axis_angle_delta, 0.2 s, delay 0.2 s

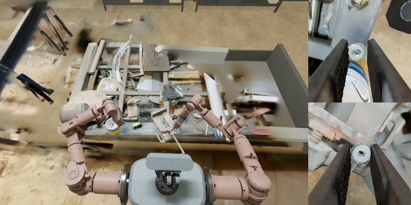R 482 -104 116, 10 16 -98, 88 -48 1, 18. L 465 320 155, 5 -11 -99, -94 -33 -1, 17. Camera -89 38 1318, 54 3 -84, 4 -100 -1

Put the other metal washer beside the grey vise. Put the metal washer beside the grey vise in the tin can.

right position: -0.5 11.8 -0.1; rotation: 0.84 -0.41 -0.36 8.2; gripper: 1.2
left position: 0.0 9.2 -0.7; rotation: -0.69 -0.21 0.69 1.7; gripper: 1.2
